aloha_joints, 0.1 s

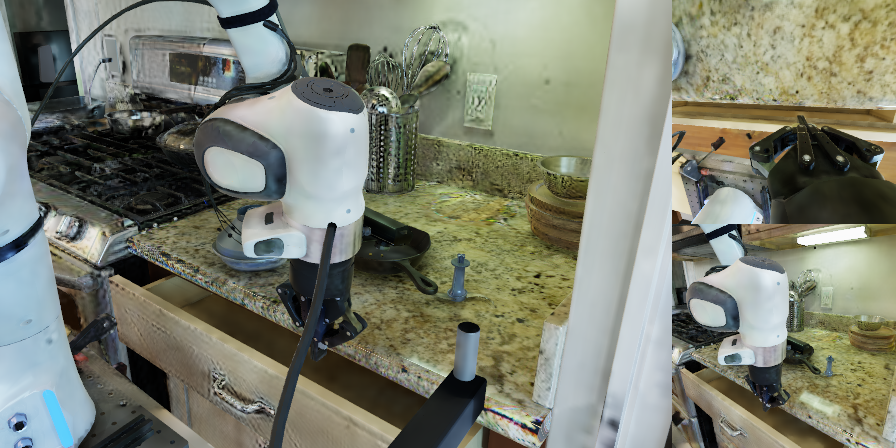R joints -24 -2 -6 -165 39 161 109, 293 -169 -9, 12 17 -98, 6 -98 -16, 0. Camera -149 -602 415, 68 62 -38, 67 -74 0
[-0.423, -0.027, -0.108, -2.881, 0.681, 2.811, 1.908, 0.00]

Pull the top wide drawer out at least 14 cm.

[-0.422, 0.123, -0.084, -2.813, 0.743, 2.881, 1.862, 0.00]
